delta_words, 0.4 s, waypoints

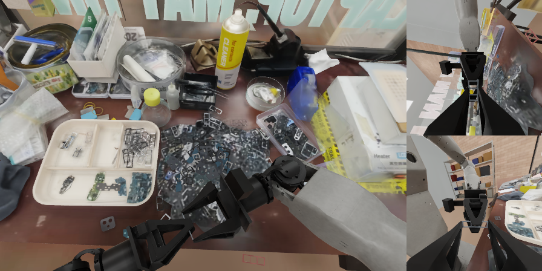R 2 438 40, -90 0 -44, -44 18 88, 51. L -9 442 35, 89 0 45, 8 99 -15, 16. Camera 586, 4 89 45, 100 -5 0

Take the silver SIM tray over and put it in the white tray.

R down 1 open 17 L tipaway 0 close 8
